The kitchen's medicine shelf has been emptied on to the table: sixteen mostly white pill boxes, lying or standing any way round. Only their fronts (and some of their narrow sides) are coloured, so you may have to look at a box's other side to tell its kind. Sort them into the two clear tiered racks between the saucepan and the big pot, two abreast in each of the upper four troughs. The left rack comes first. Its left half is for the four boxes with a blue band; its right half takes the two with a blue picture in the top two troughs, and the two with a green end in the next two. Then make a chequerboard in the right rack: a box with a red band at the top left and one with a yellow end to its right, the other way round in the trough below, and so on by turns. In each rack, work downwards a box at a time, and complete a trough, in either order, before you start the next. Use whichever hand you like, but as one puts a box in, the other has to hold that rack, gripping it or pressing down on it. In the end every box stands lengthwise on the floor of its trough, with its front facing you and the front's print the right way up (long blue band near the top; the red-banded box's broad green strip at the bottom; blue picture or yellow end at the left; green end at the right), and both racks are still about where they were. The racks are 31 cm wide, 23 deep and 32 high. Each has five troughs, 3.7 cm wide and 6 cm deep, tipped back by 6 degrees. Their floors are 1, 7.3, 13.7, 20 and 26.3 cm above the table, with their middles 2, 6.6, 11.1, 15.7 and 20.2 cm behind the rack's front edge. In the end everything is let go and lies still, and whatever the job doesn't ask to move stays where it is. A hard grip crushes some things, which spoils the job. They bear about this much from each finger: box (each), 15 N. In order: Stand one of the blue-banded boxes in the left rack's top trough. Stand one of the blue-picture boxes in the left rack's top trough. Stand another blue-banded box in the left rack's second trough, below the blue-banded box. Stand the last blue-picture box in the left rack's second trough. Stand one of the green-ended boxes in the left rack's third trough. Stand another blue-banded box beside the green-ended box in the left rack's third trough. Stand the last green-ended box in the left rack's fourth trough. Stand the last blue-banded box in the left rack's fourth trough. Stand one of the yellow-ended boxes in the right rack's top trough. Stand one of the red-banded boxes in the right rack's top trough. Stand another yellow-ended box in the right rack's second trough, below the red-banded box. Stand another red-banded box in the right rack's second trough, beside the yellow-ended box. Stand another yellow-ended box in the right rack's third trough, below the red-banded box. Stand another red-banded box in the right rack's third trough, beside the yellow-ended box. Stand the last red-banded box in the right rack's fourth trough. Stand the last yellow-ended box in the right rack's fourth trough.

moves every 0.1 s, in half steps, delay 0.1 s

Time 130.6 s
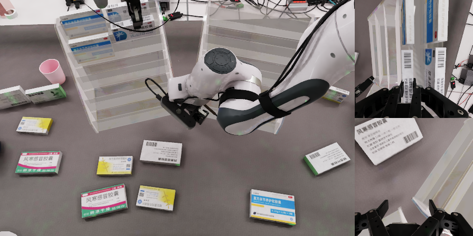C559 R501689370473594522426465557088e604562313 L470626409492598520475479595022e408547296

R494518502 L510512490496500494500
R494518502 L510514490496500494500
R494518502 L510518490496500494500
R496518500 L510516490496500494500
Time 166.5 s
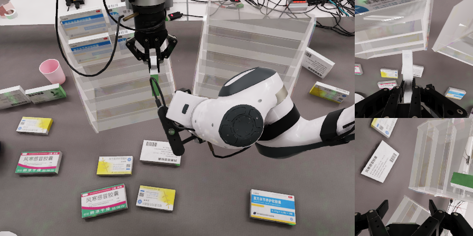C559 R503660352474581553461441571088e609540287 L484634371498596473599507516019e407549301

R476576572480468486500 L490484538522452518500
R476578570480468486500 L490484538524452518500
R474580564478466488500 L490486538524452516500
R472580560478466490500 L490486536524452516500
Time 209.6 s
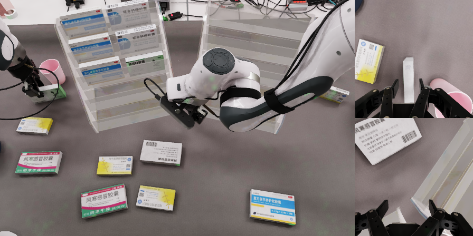C559 R500689370473594522426465557088e608565318 L370687395499600503476497597050e385544304

R498520496
R498520496 L500498498500500498469
R498520496 L500498498500500498469
R498520496 L500498498500500500471
R498520496 L500498498500500500489
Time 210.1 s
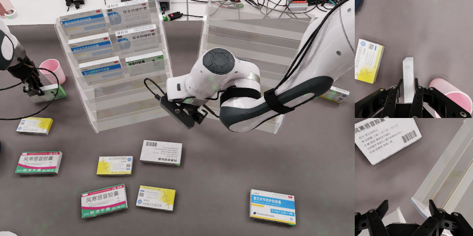C559 R500689370473594522426465557088e608565318 L370687395499600503476497597019e385544304

R498520496
R498520496
R498520496
R498520496
R498520496
R498520496
R498520496
R498520496
R498520496
R498520496
R498520496
R498520496 L502476498
R498520496 L502452496
R498520496 L514422478
R498520496 L526398458502500502500
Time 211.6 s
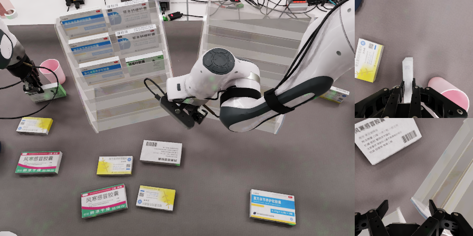C559 R500689370473594522426465557088e608565318 L371685396500600504476496597019e384543302

R498520496 L540394432
R498520496 L552402410
R498520496 L556422400502498500500
R498520496 L554438400
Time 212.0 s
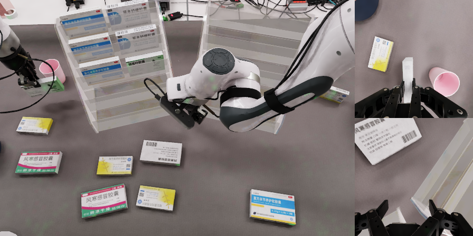C559 R500689370473594522426465557088e608565318 L378669389499600506477494597019e380535289

R498520496 L550452402502498502500
R498520496 L548456408
R498520496 L550460410502498502500
R498520496 L552460412
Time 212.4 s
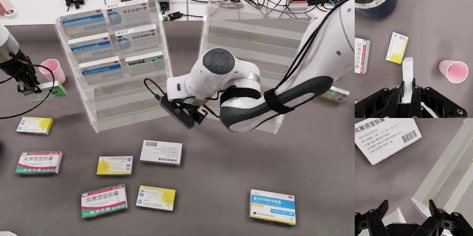C559 R500689370473594522426465557088e608565318 L385663377498600508477492597019e375530275

R498520496 L554460414504498502500
R498520496 L556460416
R498520496 L560460418
R498520496 L562460422504498502500
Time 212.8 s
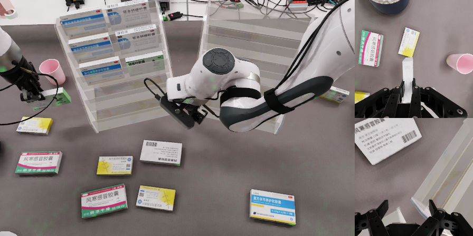C559 R500689370473594522426465557088e608565318 L393659367498600509477490597019e370528265

R498520496 L564462430
R498520496 L568462436504498502500
R498520496 L572464448504498504500
R498520496 L576466456506498504500
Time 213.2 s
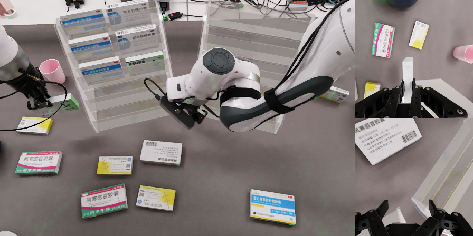C559 R500689370473594522426465557088e608565318 L404654358499599511477489597019e367528256

R498520496 L580468470506498504500
R498520496 L582472480504498504500
R498520496 L584474494504496506500
R498520496 L586474508502496506500
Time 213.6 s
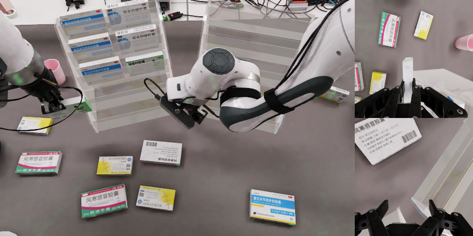C559 R500689370473594522426465557088e608565318 L417650353499599514477486596019e367528252

R498520496 L588478524502496506500
R498520496 L590486536502496506500
R498520496 L592496546500496506500
R498520496 L592502552500496506500
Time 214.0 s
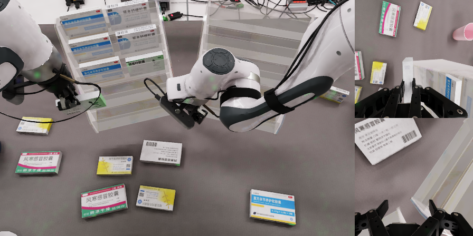C559 R500689370473594522426465557088e608565318 L431645355498598518477482596019e371528256

R498520496 L592506558500496506500
R498520496 L592506562500496506500
R498520496 L590506564500496506500
R498520496 L590506564500496506500
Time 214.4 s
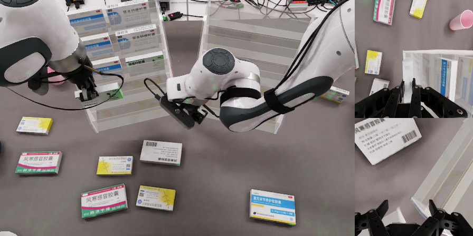C559 R500689370473594522426465557088e608565318 L442645362498598520477480595019e378528263

R498520496 L590506564500496508500
R498520496 L590506564500496508500
R498520496 L590508566502496508500
R498520496 L588510566502496508500
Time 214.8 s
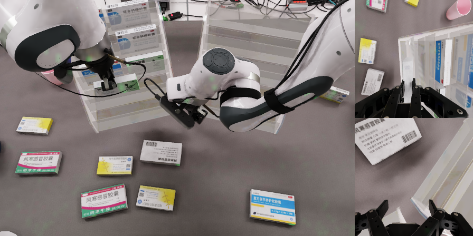C559 R500689370473594522426465557088e608565318 L456644370498598521478479595019e387531273

R498520496 L562512552502496508500
R498520496 L556514550502496508500
R498520496 L548514548504496508500
R498520496 L546512546504496508500
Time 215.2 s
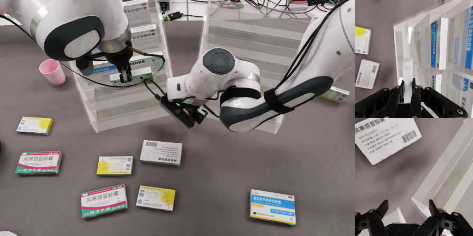C559 R500689370473594522426465557088e608565318 L464645376498598521478479595019e393533279

R498520496 L536510536502496508500
R498520496 L532514532502496508500
R498520496 L526518530502496508500
R498520496 L524518530502496508500
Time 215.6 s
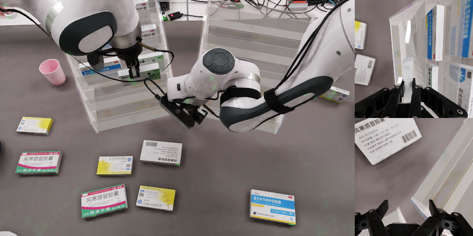C559 R500689370473594522426465557088e608565318 L470645380497598522478478595019e397536283

R498520496 L522520528502496508500
R498520496 L520518526504496508500
R498520496 L518518526504496506500
R498520496 L518516524504496506500
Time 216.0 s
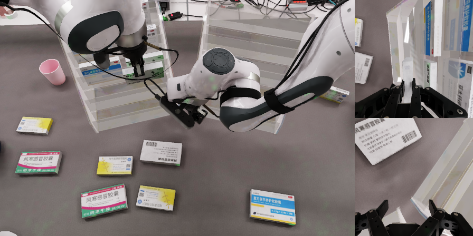C559 R500689370473594522426465557088e608565318 L472647383497597522478477595019e399537285

R498520496 L518516524502496506500
R498520496 L514514520502496506500
R498520496 L512512518502496506500
R498520496 L508512514502496506500
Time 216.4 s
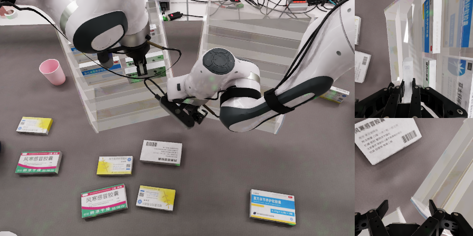C559 R500689370473594522426465557088e608565318 L473648384497597523478477595019e400538287

R498520496 L506510510502496506500
R498520496 L504508510502496506500
R498520496 L504508510502496506500
R498520496 L504508508502496506500
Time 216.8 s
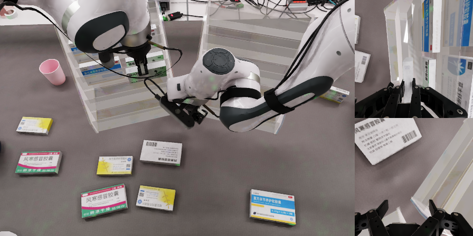C559 R500689370473594522426465557088e608565318 L474648385496597523477477595019e401539287

R498520496 L504508508
R498520496 L500504506
R498520496 L498502504
R498520496 L496498502
